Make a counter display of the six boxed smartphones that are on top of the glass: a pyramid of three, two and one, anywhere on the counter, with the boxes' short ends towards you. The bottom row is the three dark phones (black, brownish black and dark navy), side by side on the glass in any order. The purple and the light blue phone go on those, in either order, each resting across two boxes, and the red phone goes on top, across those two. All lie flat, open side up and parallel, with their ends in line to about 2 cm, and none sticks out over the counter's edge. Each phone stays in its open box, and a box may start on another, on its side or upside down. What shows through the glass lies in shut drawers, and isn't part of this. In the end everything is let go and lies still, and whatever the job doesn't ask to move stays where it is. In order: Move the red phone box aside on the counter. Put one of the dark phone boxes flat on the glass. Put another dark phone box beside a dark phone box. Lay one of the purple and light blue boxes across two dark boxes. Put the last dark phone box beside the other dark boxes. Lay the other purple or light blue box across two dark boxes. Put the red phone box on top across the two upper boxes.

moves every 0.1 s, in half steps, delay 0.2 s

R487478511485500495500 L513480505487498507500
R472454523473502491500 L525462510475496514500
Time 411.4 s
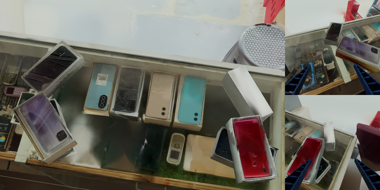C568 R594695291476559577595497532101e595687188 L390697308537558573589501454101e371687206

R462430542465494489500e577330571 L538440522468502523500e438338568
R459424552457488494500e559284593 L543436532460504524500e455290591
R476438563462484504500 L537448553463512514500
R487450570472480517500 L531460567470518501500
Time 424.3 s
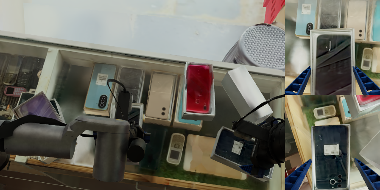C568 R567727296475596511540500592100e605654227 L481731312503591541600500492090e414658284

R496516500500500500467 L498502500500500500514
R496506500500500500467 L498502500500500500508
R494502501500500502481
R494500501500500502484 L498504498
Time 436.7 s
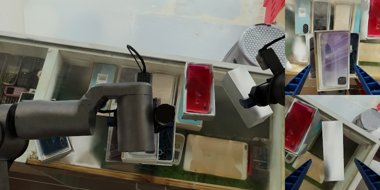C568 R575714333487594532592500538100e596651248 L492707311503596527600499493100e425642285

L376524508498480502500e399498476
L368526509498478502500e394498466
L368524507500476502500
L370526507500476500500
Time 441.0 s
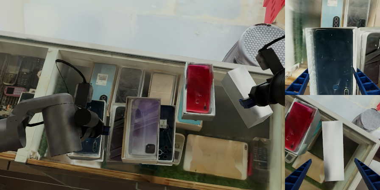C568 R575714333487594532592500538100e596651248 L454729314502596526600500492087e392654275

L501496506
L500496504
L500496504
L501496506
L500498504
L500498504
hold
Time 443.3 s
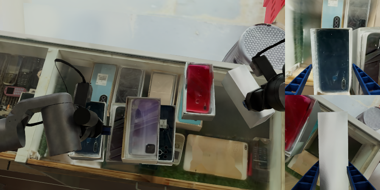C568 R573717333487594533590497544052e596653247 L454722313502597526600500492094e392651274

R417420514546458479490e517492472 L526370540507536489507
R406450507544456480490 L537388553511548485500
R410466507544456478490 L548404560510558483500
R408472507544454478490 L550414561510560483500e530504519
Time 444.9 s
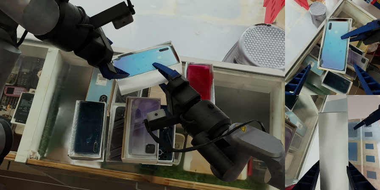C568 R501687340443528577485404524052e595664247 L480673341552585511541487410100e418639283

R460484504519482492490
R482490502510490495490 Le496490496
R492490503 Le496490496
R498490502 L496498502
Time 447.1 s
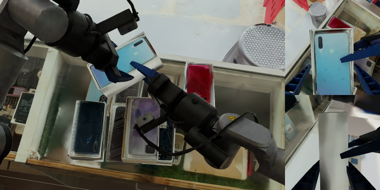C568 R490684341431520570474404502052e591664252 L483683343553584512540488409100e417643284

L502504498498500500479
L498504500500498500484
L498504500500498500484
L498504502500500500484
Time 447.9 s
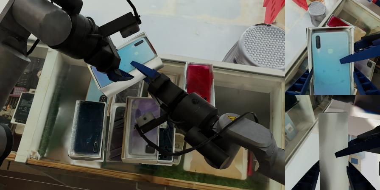C568 R490684341432521570473404502052e591664252 L484684343553584511540487409082e417644284

R498498500500500500514
R498498500500500500514
R500500500500500500510
R502504502 L502496498
R502504502 L502496498
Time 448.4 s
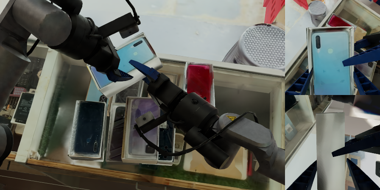C568 R489683340431520570474404502065e592664252 L483685343552585511540487409082e416644284

R502504502 L502496498
R502504502 L502496498
R524498480 L502496500
R544492457
R561488448498504502500
R567490445496506502500
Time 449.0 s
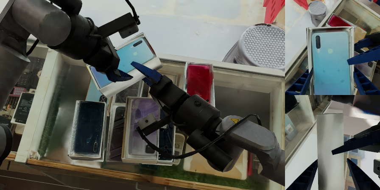C568 R493682336431520570474404502065e595663248 L483685343552585511540487409082e416644284

R557502466489516507536 L494508484498486502490
R547510489481524514536 L487518471494472505490
R546516501474534523521 L469536455493458509490
R553520509470542525500 L462546443491446511490
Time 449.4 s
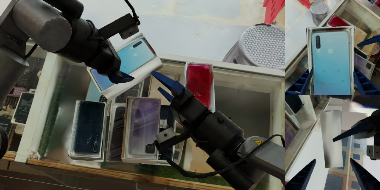C568 R504680330436520574479403509088e601661238 L483685341551585514547486413082e412644283

R549522507467544527500 L459548436491444511490
R551520509467546529500e491510515 L462548437491444511490
R551518509467548531500e488506523 L462546437491444511490e470506485
R551516509467546529500 L464546437489444511490e481510492
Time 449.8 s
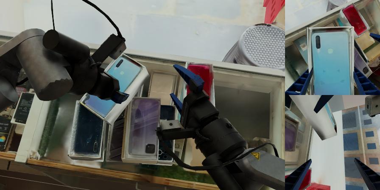C568 R515684332457529586506406534100e601665237 L476693329537590525579484441082e399645278

R549514509467546529500 L466542443491450509490
R551512511469546529500 L469542451493456509490
R541510510471542527500 L477558466495468509490
R537510512472540525500 L484572477497482506490
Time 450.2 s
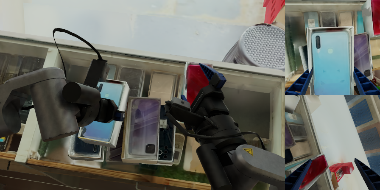C568 R529689334483547587546426549100e597667244 L468703315517594530598487484082e395646276

R527510513474538525500 L493564487498492502490
R521512514474538523500 L497548494
R514514515474536523500 L500524500
R510514515476536522500 L500510500
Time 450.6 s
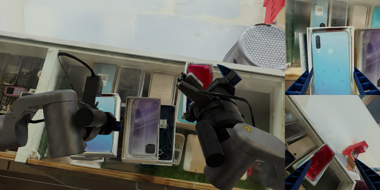C568 R536693336498563578572447545100e590667252 L466715313512595530599489492082e395649276

R508518515474538523500
R504518516474536525500
R500518518472538525500e462474538
R498522520470542525500e458466538
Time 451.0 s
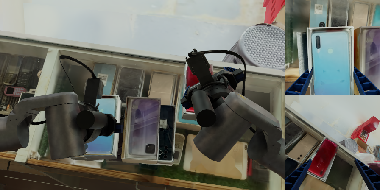C568 R538697339505577564590468530100e581667261 L466716312512595530599490492082e394650276

R498530522469544527500
R498544520467546529500
R499570514472536523500
R497592510481526516500e479516508
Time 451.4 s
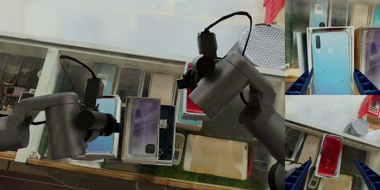C568 R538704343505590542600493503100e573664268 L466716312512595530599490492082e395650276

R498582502489514507500e496516498
R506558495
R502528496
R502514496
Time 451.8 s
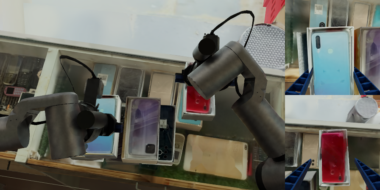C568 R537718345503594534600500492100e569666269 L466716313512595530599490492082e395650276

hold
hold
hold
hold
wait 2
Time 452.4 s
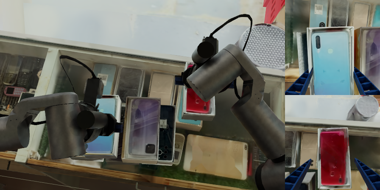C568 R537720344503594534600499492100e569667269 L466716313512595530599490492082e395650276

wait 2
R501518506 L500506500
R501536512500498500500 L500512500
R503542506 L500516498
R504536500 L500514498
R502532498 L500508498
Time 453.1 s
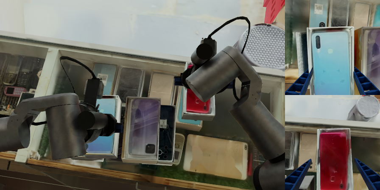C568 R537726346503594534600500492100e568669269 L466718313512595530599490492082e394651276

R502530498
R502518498500500500467 L500502498500500500514
R502506500500500500467 L500502498500500500508
R502500500500500500481 L500502496
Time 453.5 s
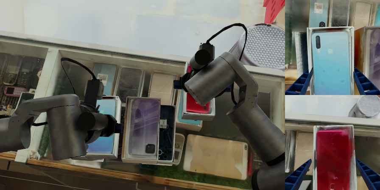C568 R537731346503594534600500493094e568672268 L466719313512595530599489492083e394652276

R502500500500500500484
R504470498500500500484 L500476498
R505442493500500500484 L500448498
R524414476502500504490 L497430508502500500512
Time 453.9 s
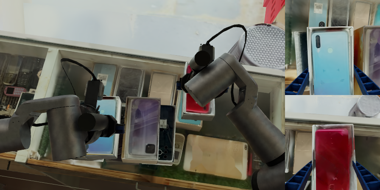C568 R537731345503594533600499493084e569672268 L466719312512595530599489492089e394651276

R538406454503500506490 L491432509502500500512
R550418435504502504490 L468454517502500502506
R545434423503502506490 L446476525504500504500
R499446430e549462467 L415488535505498506500
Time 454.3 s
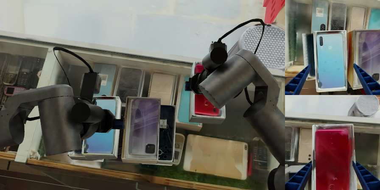C568 R543714335500594534600502493084e578665264 L464706313512595530599490491100e392645274

R454452444502502502490e517456492 L393490541505498508500
R410460463 L382490544505496508500e445502453
R393466476 L384490544505496506500e451504453
R373470480 L391492539505496506500
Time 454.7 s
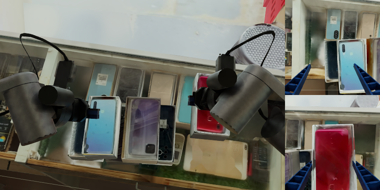C568 R536705322499594533599505490084e581660262 L444704321508594534599495490100e384643267

R374470482e426458547 L401492536505496506500
R373470480e422448542 L430494525504496504500
R378468482 L453494517
R377470480 L479496508
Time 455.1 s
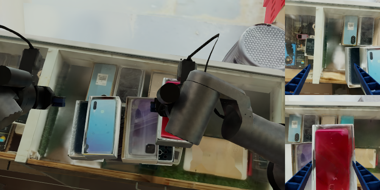C568 R510701318498594533599505490084e566655271 L424702329503593537600500492100e377643259

R379472480 L492498503
R400484484e423456512
R420496488502498502490e442456504
R460512498
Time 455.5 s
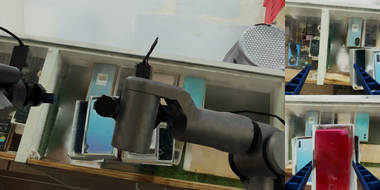C568 R486698313498594533600505492084e549650277 L422702330503593537600500492100e376642258

R482526500
R496518500
R498504498e502486498
Re502482498
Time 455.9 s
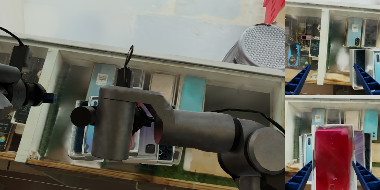C568 R481701312498594534600506492084e544647277 L422702330503593537600500492100e376642258

R503492506
R502494504
R500494504
R502496504
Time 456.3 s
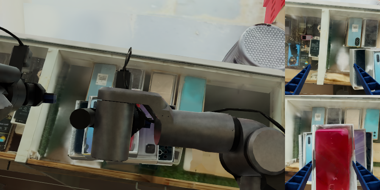C568 R480702312497594534600505492084e544645277 L422702330503593537600500492100e376642258

R500496502
hold
hold
hold
hold
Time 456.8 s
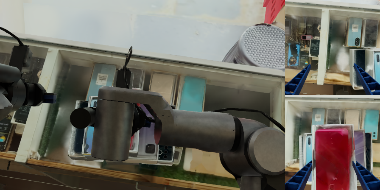C568 R480701313497594534600506492084e544645277 L422702330503593537600500492100e376642258

R500508500
R500514500
R502518500
R502518498e504482498
R500512498500500500514e504474496
R504502504502500498508
hold
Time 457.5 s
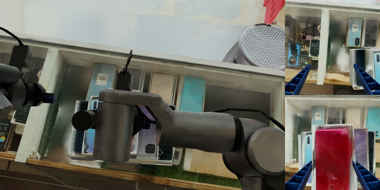C568 R480704312497594534600506492087e545644277 L422702330503593537600500492100e376642258

R502506498
R502478498
R502450498
R504434502500500500510
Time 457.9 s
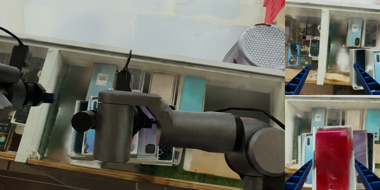C568 R480702312497594534600506492092e545641276 L422702330503593537600500492100e376642258

R508438501500500500510e503446486
R536464498502502500505e535458485
R566486499
R600504492
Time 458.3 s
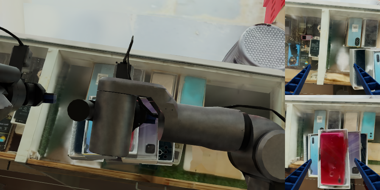C568 R482691312497594534600506492100e547635274 L422702330503593537600500492100e376642258

R620510490
R628512489
R627512487
R619510488
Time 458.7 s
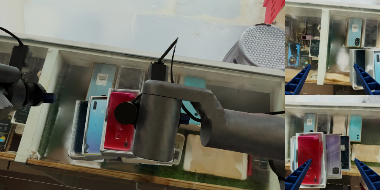C568 R506691311498593536600505492100e567634268 L422702330503593537600500492100e376642258

R611510489
R579508490
R552508493
R522506496
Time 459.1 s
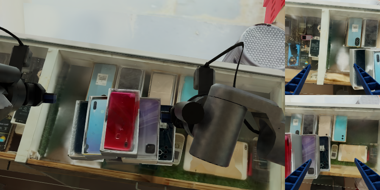C568 R527692309498593535600505492100e584635258 L422702330503593537600500492100e376642258

R508504497
R500504498
R500504498
R500504498
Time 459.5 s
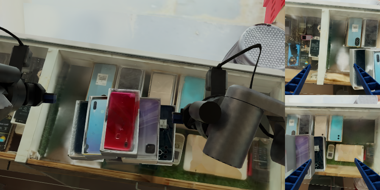C568 R530692309498594535599505492100e587635255 L422702330503593537600500492100e376642258

R500504498
hold
hold
hold
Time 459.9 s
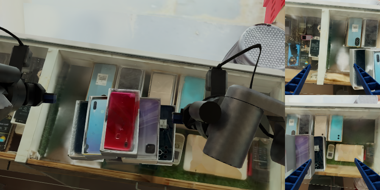C568 R530692309498594535599506492100e587635255 L422702330503593537600500492100e376642258

hold
hold
hold
hold
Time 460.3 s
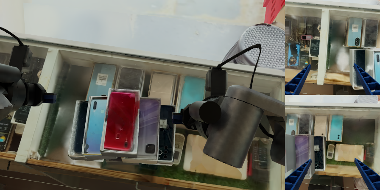C568 R530693309498594535599506492100e587636255 L422702330503593537600500492100e376642258

hold
hold
hold
hold
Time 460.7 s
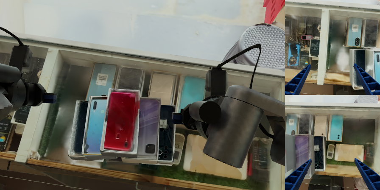C568 R530693309498594535599506492100e587636255 L422702330503593537600500492100e376642258

done
